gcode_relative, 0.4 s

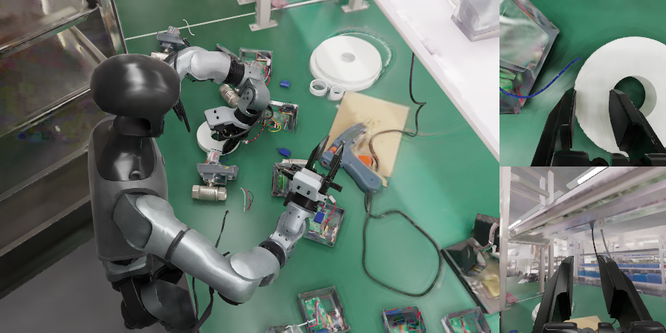R 375 -81 264, 60 54 59, 69 -73 -4, 23. L 207 163 18, -52 -1 -85, -4 100 1, 29. Camera 74 -572 972, 15 56 -82, 96 -27 0

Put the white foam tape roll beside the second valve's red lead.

T2 G91 G1 X0.4 Y-0.1 Z-5.3 A0.0 B0.0 C-0.2 S0.0
